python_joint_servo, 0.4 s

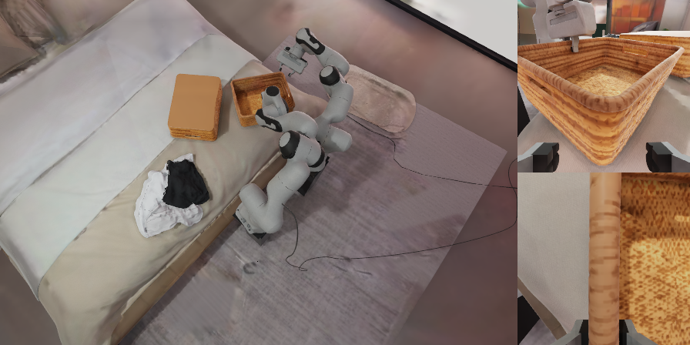R joints -101 -48 -128 -108 -51 139 -33, -396 262 570, -13 7 -99, -82 55 15, 10. L joints 108 81 56 -55 -9 75 -81, -531 591 561, 8 -88 -46, -99 -10 4, 63. Camera 184 -469 2010, -24 26 -94, 74 67 0
right.servo_j([-1.771, -0.837, -2.231, -1.889, -0.890, 2.419, -0.583])
right.gripper.move(0.010)
left.servo_j([1.887, 1.406, 0.983, -0.953, -0.156, 1.313, -1.406])
left.gripper.move(0.063)

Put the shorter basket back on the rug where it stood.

right.servo_j([-1.866, -0.694, -2.022, -1.859, -0.767, 2.301, -0.608])
right.gripper.move(0.000)
left.gripper.move(0.065)
